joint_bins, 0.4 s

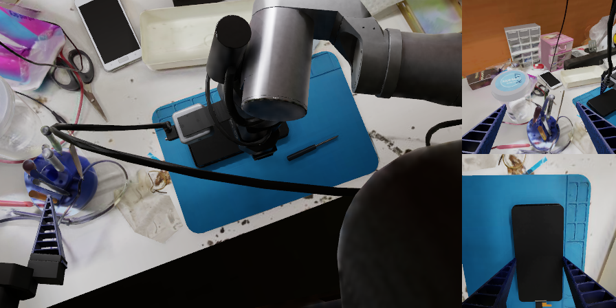R joints -60 -20 63 -85 -55 80 -117, 318 33 29, -3 21 -98, 99 15 0, 68. L joints 65 47 12 -136 10 -16 61, 246 322 221, 93 -26 -28, -27 -96 -1, 103. Camera 128 84 863, 18 -4 -98, -21 -98 0

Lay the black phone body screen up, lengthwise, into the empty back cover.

129 129 129 131 129 125 126 124 128 128 128 128 128 128 128 255
